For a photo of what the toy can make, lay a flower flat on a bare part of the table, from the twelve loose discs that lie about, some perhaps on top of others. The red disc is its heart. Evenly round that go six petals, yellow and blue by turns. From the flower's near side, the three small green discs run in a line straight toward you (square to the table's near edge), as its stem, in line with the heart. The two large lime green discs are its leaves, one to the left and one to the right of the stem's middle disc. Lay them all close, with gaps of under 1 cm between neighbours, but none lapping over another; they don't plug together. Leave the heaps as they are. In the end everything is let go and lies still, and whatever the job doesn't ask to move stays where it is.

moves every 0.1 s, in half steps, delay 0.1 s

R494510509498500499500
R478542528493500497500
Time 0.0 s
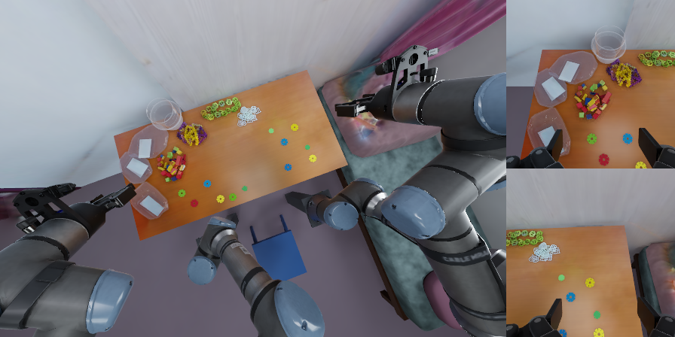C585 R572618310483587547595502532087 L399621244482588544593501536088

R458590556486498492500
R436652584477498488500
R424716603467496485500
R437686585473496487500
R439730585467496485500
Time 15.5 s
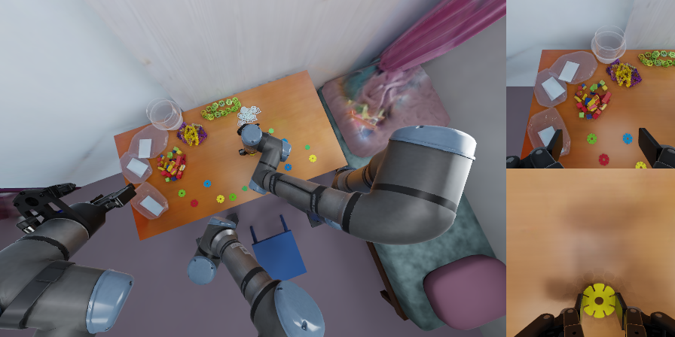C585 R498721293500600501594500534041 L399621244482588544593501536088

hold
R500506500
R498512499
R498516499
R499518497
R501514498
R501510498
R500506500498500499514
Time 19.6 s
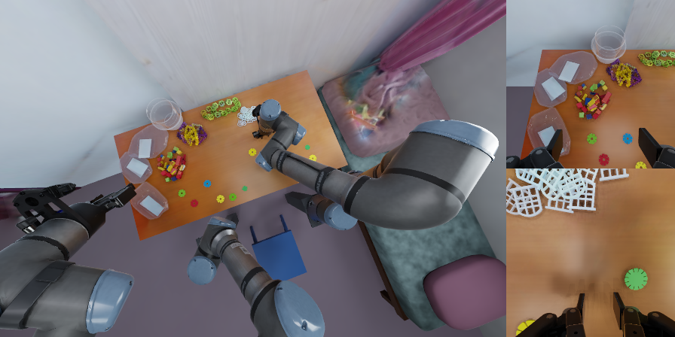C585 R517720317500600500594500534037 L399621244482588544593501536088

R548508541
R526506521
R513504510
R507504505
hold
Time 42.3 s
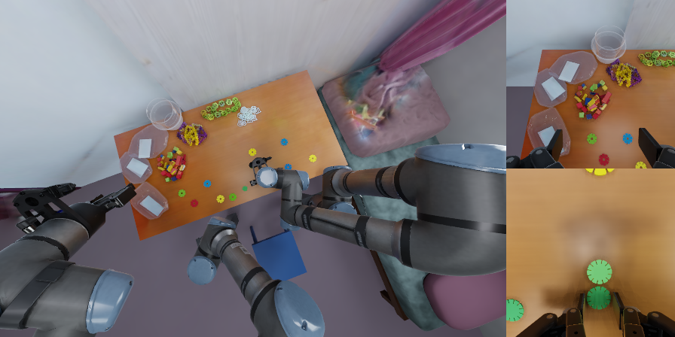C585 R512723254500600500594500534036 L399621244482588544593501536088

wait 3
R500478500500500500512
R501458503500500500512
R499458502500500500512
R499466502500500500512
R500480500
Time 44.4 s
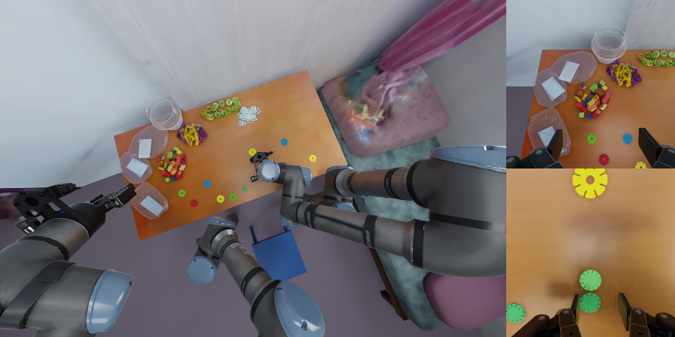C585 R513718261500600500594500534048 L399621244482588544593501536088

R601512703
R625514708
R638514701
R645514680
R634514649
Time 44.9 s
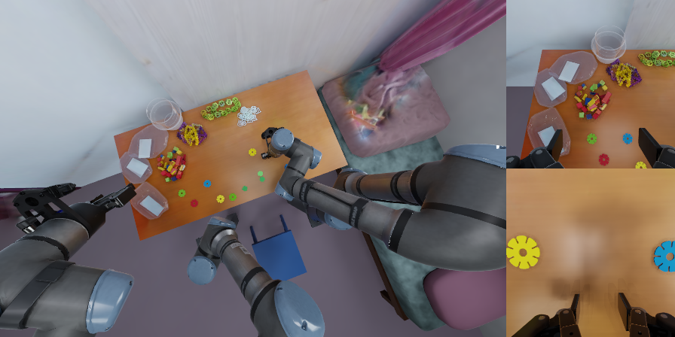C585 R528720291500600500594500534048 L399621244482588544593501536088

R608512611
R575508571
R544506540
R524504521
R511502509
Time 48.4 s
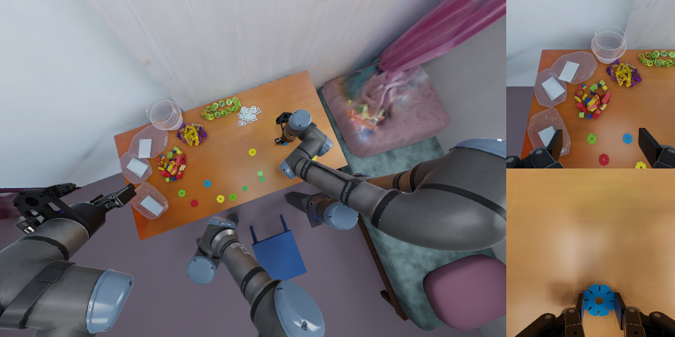C585 R544723307500600500594500534039 L399621244482588544593501536088

R497460501
R497474501
R497486501
R499492502
R499494502
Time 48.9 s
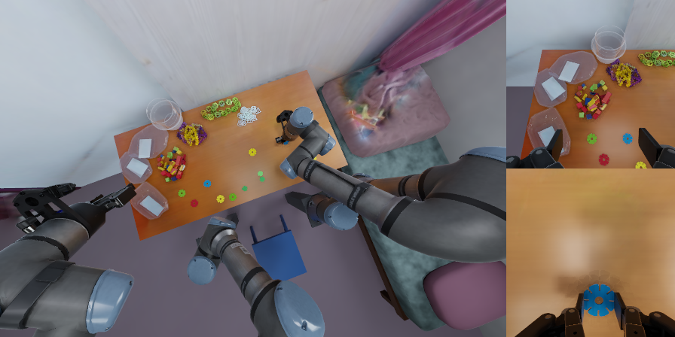C585 R544718307500600500594500534039 L399621244482588544593501536088

R499496502
hold
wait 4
R479502494
R425506476
R360512447
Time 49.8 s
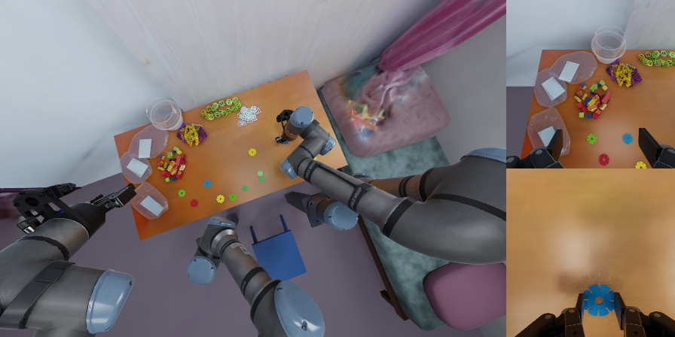C585 R543717307500600500594500534039 L399621244482588544593501536088

R303518416
R283522392
R308520394
R363516418
R416510446
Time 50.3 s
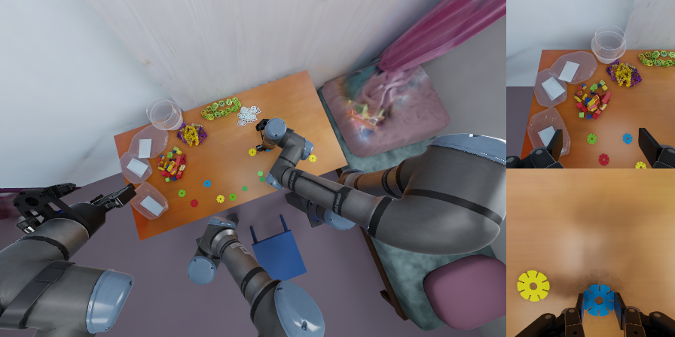C585 R517720296500600500594500534039 L399621244482588544593501536088

R456506469
R478504485
R490504492
R495502496
hold
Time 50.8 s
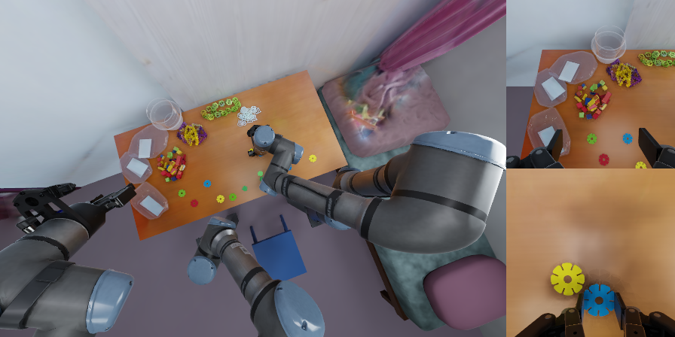C585 R509721291500600500594500534039 L399621244482588544593501536088

hold
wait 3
R502506501
R502512501
R502516501
R502516501
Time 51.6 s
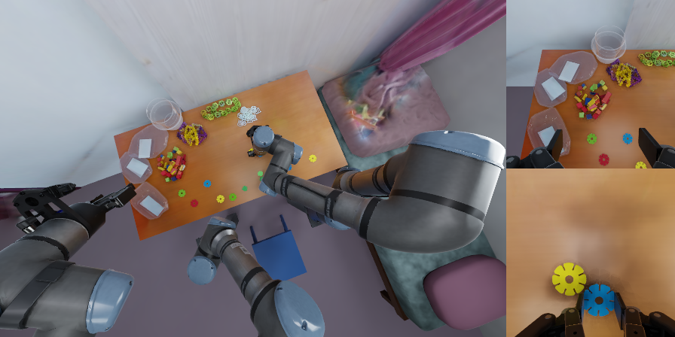C585 R509721291500600500594500534039 L399621244482588544593501536088

R502512501
R502508501
R502504501500500500514
R502502501500500500510
R503500499500500500510
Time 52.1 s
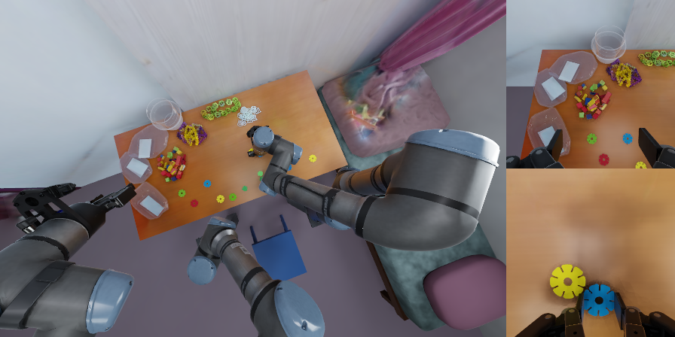C585 R509723291500600500594500534039 L399621244482588544593501536088

R501500498500500500510
hold
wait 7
R499480502
R501460503
R499462502
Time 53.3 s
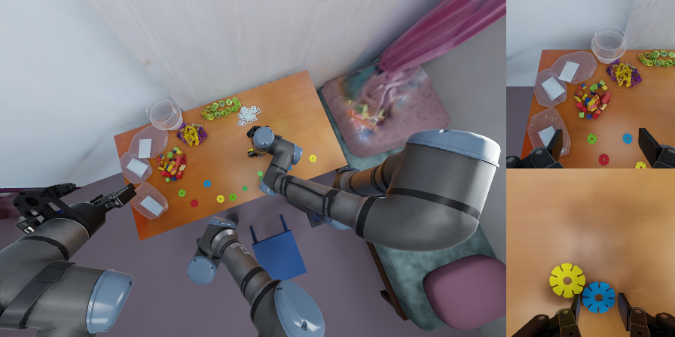C585 R509722291500600500594500534049 L399621244482588544593501536088

R499468502
R502482501
R502490501
R502496501
hold
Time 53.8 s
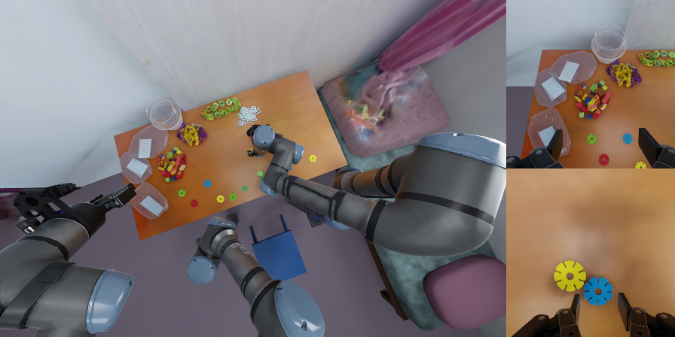C585 R509718291500600500594500534049 L399621244482588544593501536088

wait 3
R521498506
R580496520
R665494528
R755496526
R723498519
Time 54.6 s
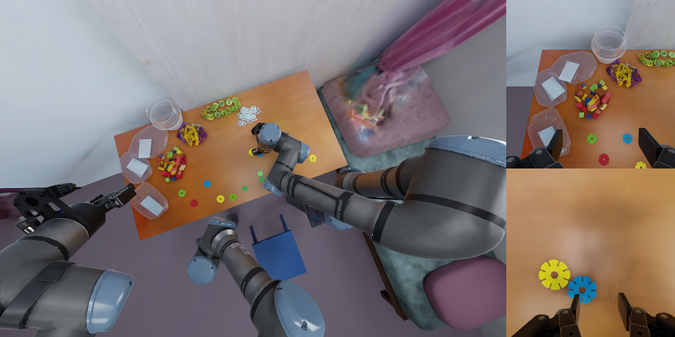C585 R518717293500600500594500534049 L399621244482588544593501536088

R769504497
R700506491
R734516466
R748524441
R699522445
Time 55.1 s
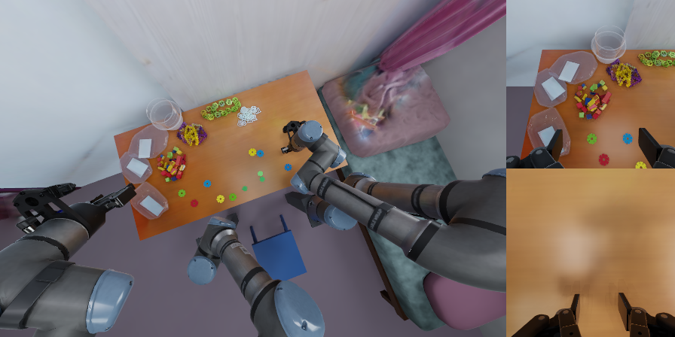C585 R554717294500600500594500534049 L399621244482588544593501536088

R689526434
R643524440
R601520455
R562514469
R534508481
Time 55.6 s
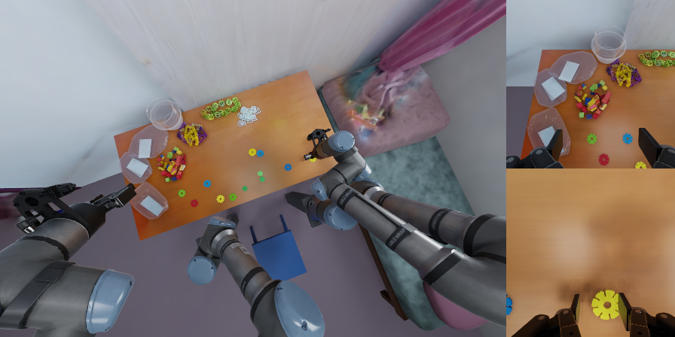C585 R580721285500600500594500534049 L399621244482588544593501536088

R515504491
R507502494
R503502497
hold
hold
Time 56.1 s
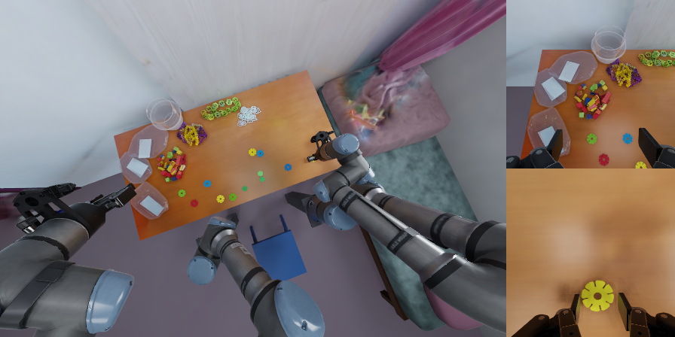C585 R584721283500600500594500534049 L399621244482588544593501536088

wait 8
R500506500
R498514499
R498518499
R499520497
R501514498
R502510496
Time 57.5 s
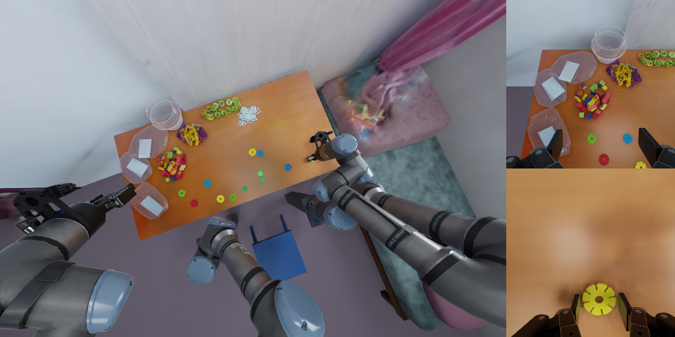C585 R583723284500600500594500534049 L399621244482588544593501536088

R502506496
R502504496
hold
hold
R503502499500500500489
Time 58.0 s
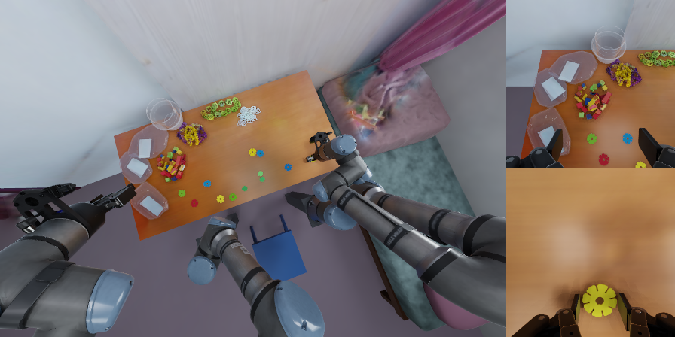C585 R583724284500600500594500534049 L399621244482588544593501536088

R503500499500500500489
R500500500500500500489
hold
hold
hold
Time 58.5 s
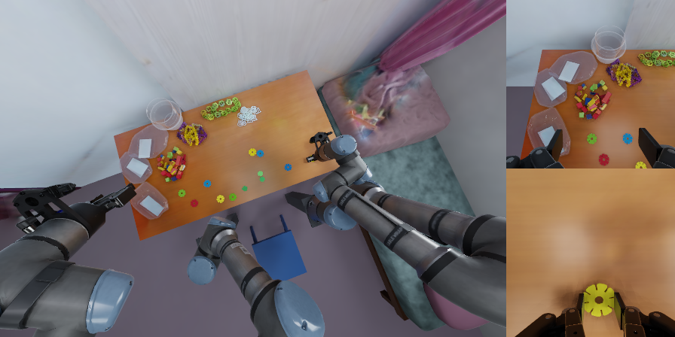C585 R583724283500600500594500534038 L399621244482588544593501536088

hold
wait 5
R500476500500500500487
R500450500500500500487
R499452502500500500487
R499460502
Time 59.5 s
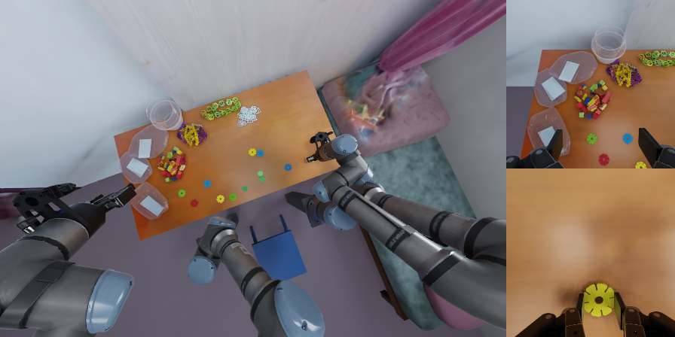C585 R583722283500600500594500534038 L399621244482588544593501536088

R499474502
R499486502
R499492502
R499496502
hold
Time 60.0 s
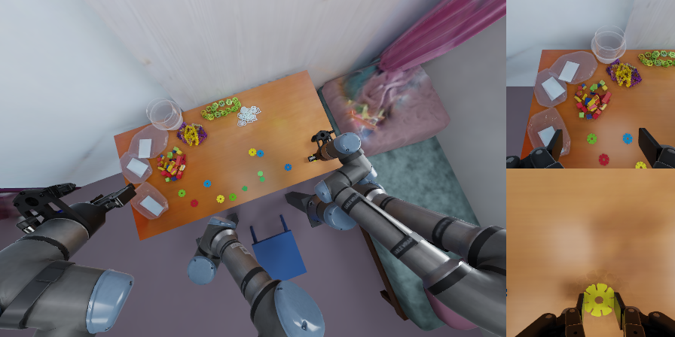C585 R583718283500600500594500534038 L399621244482588544593501536088

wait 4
R483498506
R438496520
R367494535
R287494541
R216500529
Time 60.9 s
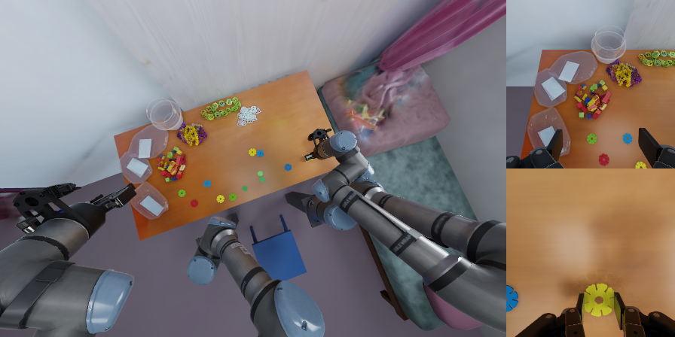C585 R576717286500600500594500534038 L399621244482588544593501536088

R258502516
R229512487
R224520457
R282518457
R293524442
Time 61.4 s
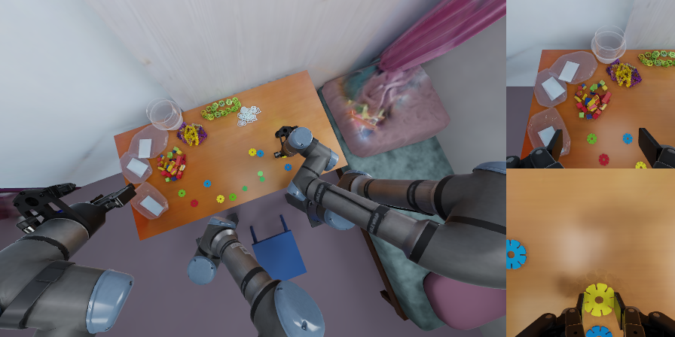C585 R537718288500600500594500534038 L399621244482588544593501536088

R337522444
R385516458
R428512471
R462506482
R482504491
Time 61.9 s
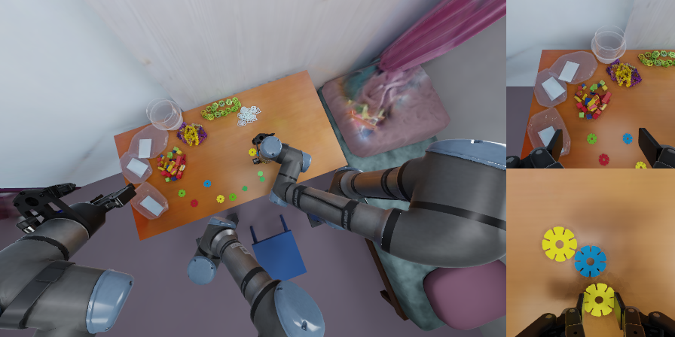C585 R515720281500600500594500534038 L399621244482588544593501536088

R491502496
R496502498
hold
hold
hold
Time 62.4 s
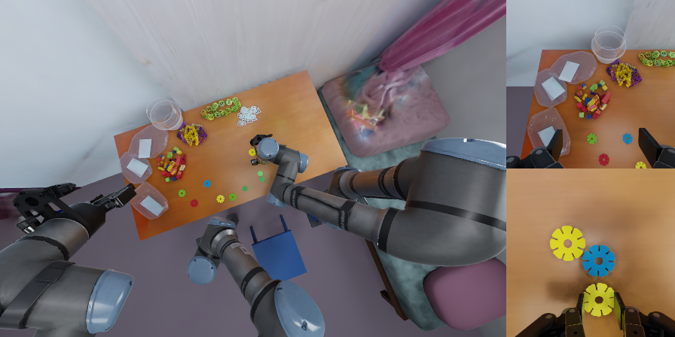C585 R513721280500600500594500534038 L399621244482588544593501536088

hold
R502506501
R502512501
R502516501
R504518500
R503514499
R503510499
R503506499500500500514
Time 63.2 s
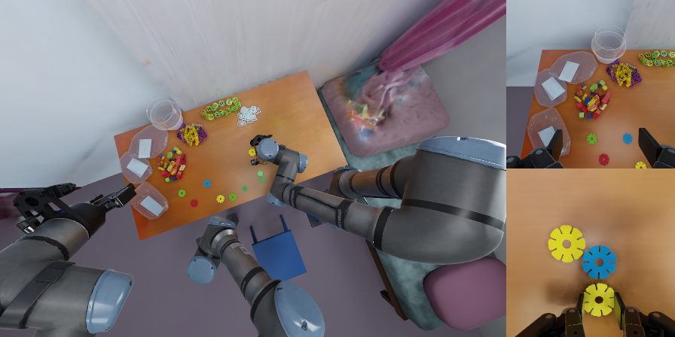C585 R513723280500600500594500534038 L399621244482588544593501536088

R502502501500500500511
R502502501500500500511
R502500501500500500511
hold
hold
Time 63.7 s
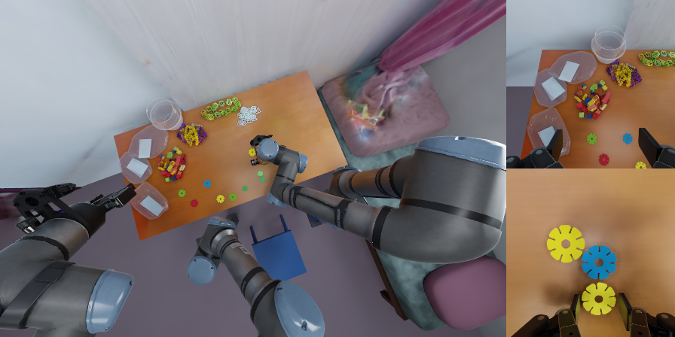C585 R513723280500600500594500534049 L399621244482588544593501536088

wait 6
R500478500
R500456500
R498458499
R498466499
R498480499
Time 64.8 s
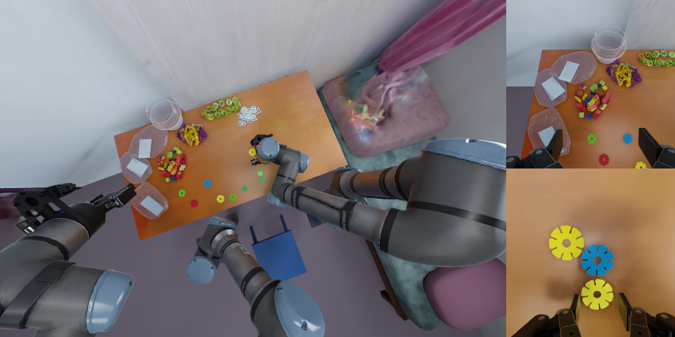C585 R513720280500600500594500534049 L399621244482588544593501536088

R498490499
R498494499
hold
hold
hold
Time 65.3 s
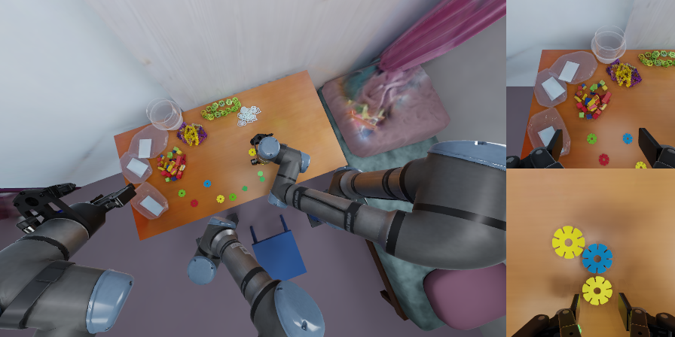C585 R513718280500600500594500534049 L399621244482588544593501536088

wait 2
R521502496
R575502485
R642506469
R700514454
R724524444
R697528446
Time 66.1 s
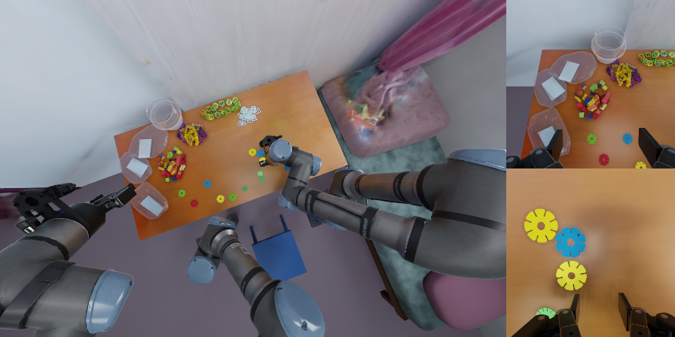C585 R527718277500600500594500534049 L399621244482588544593501536088

R642526458
R589518473
R547512485
R525506493
R512504496
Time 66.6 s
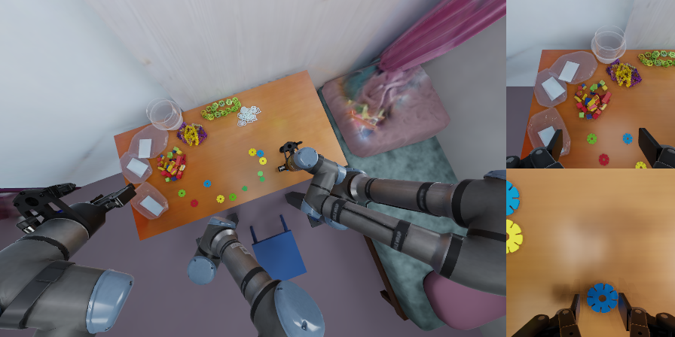C585 R547721271499600500594501534049 L399621244482588544593501536088

R507502499
R504502500
hold
hold
hold
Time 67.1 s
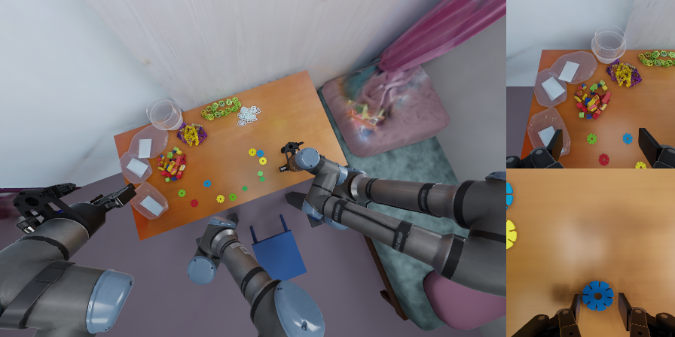C585 R548721271500600500594500534049 L399621244482588544593501536088

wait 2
R498502499
R498504499
R498504499
R498506499
R500508500
R500508500
R501510498
R501510498
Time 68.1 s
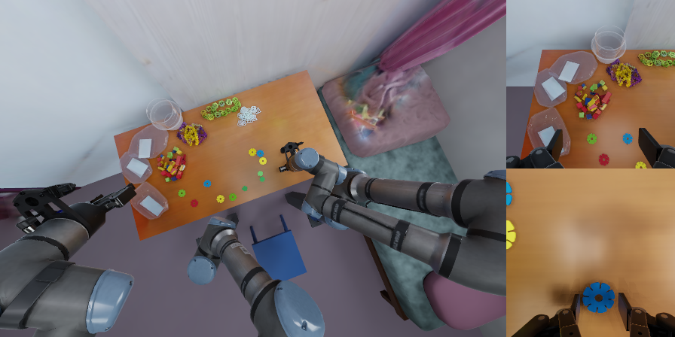C585 R548722271500600500594500534049 L399621244482588544593501536088

R503510499
R503508499
R502508501
R502506501
R500504500
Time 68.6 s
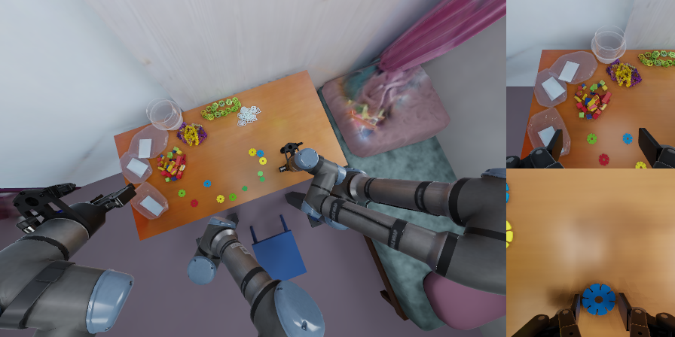C585 R548724271500600500594500534049 L399621244482588544593501536088

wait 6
R500502500
hold
hold
hold
hold
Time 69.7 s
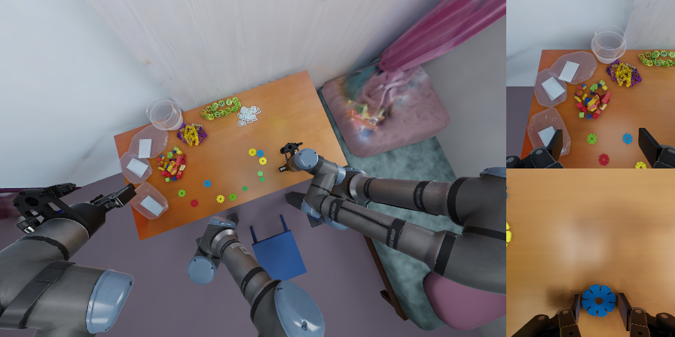C585 R548724271500600500594500534049 L399621244482588544593501536088

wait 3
R501498498
R501496498
R503496499
R500496500
hold
hold
R499498502500500500486
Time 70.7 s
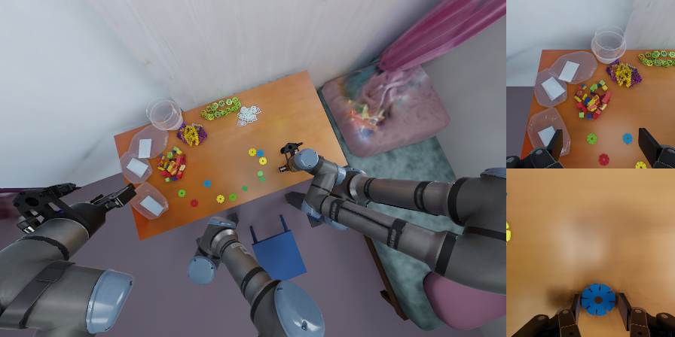C585 R548724271500600500594500534049 L399621244482588544593501536088

R499498502500500500486
R500498500500500500486
hold
hold
hold
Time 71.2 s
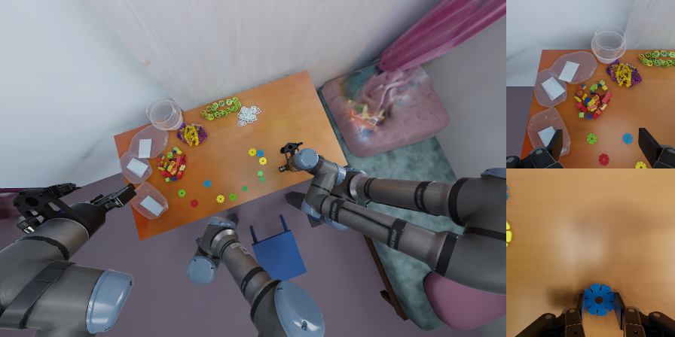C585 R548724271500600500594500534038 L399621244482588544593501536088

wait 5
R500476500500500500487
R500452500
R500454500
R499462502
R500476500
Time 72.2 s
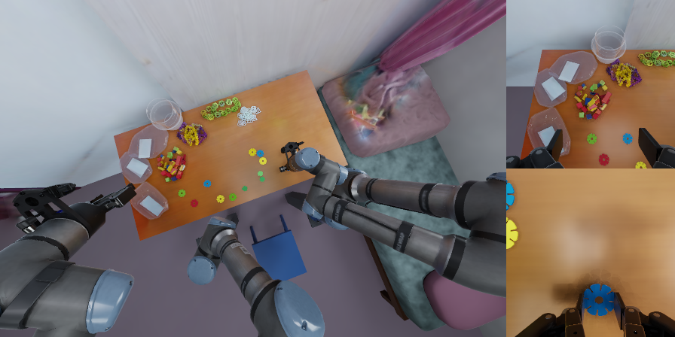C585 R548720271500600500594500534038 L399621244482588544593501536088

R500486500
R500492500
hold
hold
hold
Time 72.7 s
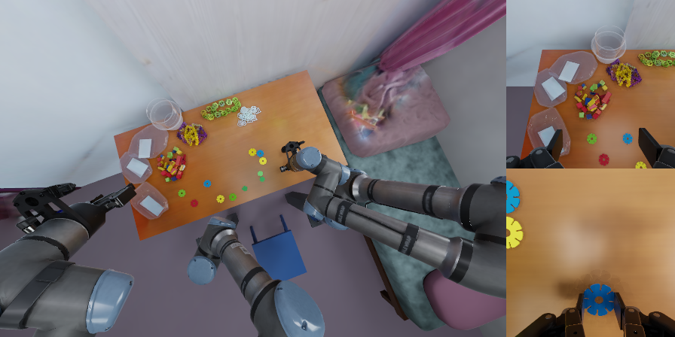C585 R548718271500600500594500534038 L399621244482588544593501536088

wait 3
R481500503
R435496510
R369496514
R305502513
R262514507
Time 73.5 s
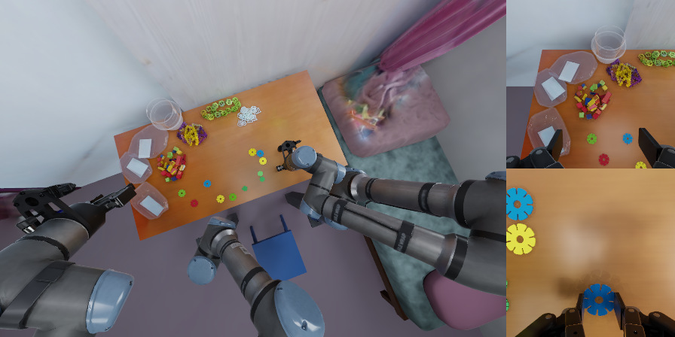C585 R541717272500600500594500534038 L399621244482588544593501536088

R254526495
R293532489
R354528488
R411520490
R453512494
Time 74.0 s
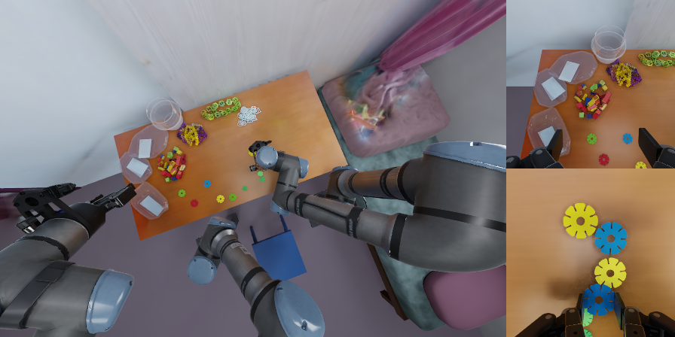C585 R510720272500600500594500534038 L399621244482588544593501536088

R477506497
R490502498
R496502500
hold
hold
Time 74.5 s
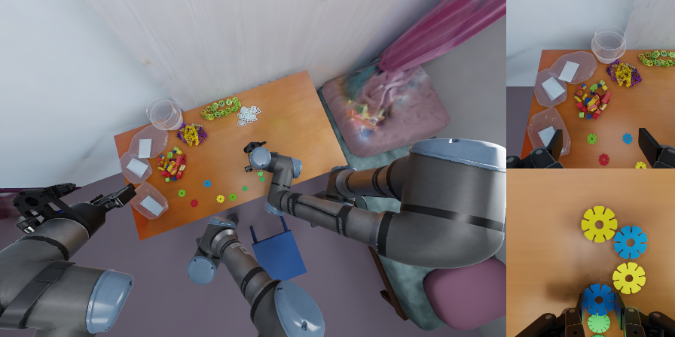C585 R505721271500600500594500534038 L399621244482588544593501536088

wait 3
R502506501
R502510501
R503514499
R503514499
R503512499
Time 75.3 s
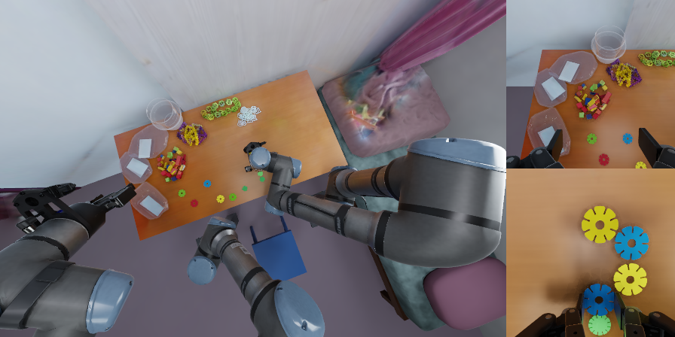C585 R505722271500600500594500534038 L399621244482588544593501536088

R503508499
R502506501501500498514
R502504501501500498510
R500502500500500500510
R500500500500500500510
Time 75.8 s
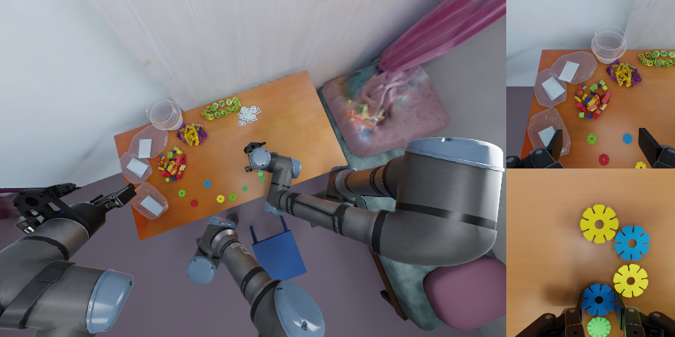C585 R506723271500600500594500534041 L399621244482588544593501536088

hold
hold
hold
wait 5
R500480500500500500540
R500460500500500500540
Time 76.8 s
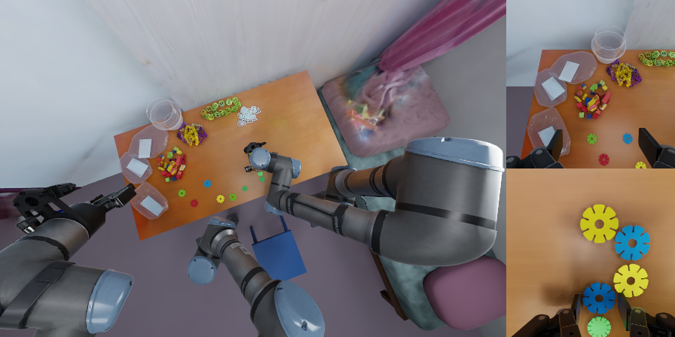C585 R506723271500600500594500534048 L399621244482588544593501536088

R500462500500500500540
R500468500500500500540
R500480500500500500525
R500490500500500500509
R500496500
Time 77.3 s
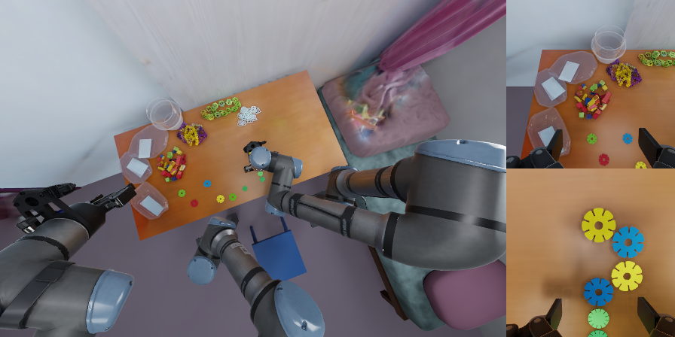C585 R505718271500600500594500534088 L399621244482588544593501536088

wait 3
R501480518501500503500
R507424563507500509500
R528338628516500519500
R574238694530500527500
R573268670527500524500
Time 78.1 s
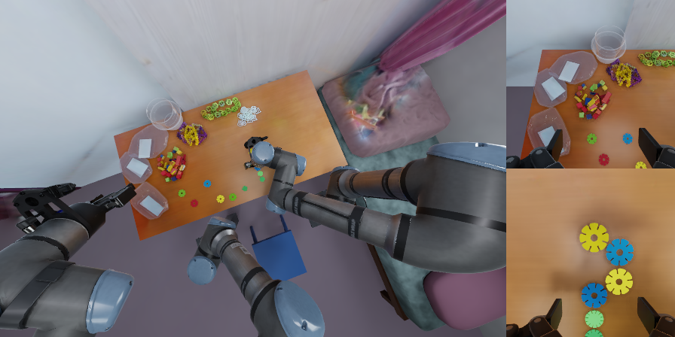C585 R506709278496600502594503534087 L399621244482588544593501536088

R565322628521500517500
R621270638529502518500
R601322602523502514500
R680236621537504515500
R651290590530504510500
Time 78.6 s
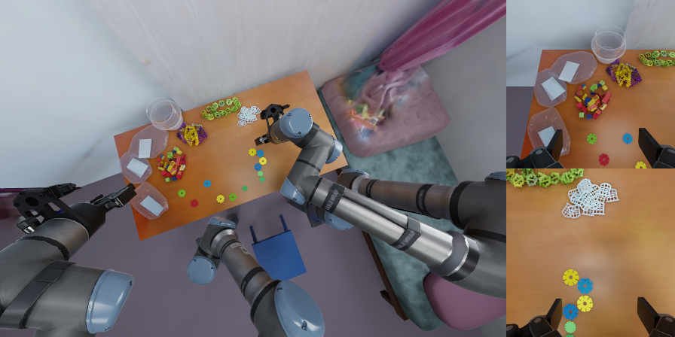C585 R521673303484597517593509535087 L399621244482588544593501536088

R621340562523504507500
R682294552532506506500
R645340535526504504500
R712286521536506502500
R669336510528504501500
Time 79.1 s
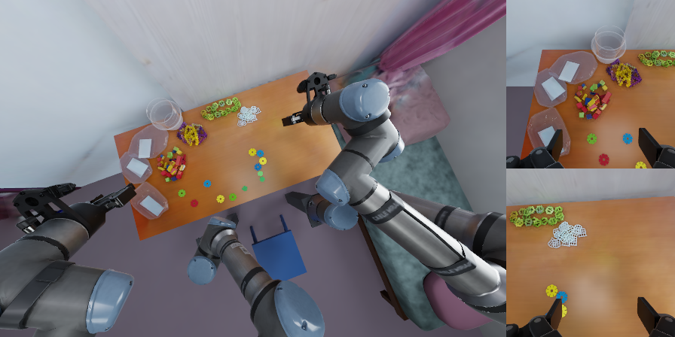C585 R542646312481593531594508534087 L399621244482588544593501536088

R692322490531506498500
R669352478527506498500
R626392478520506498500
R582430484513504499500
R545462490507502499500
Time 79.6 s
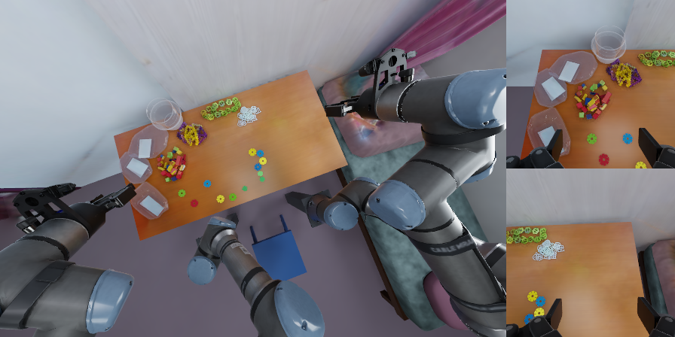C585 R568622311482588545595503532087 L399621244482588544593501536088

R521482496
R510492497
R504498500
hold
hold
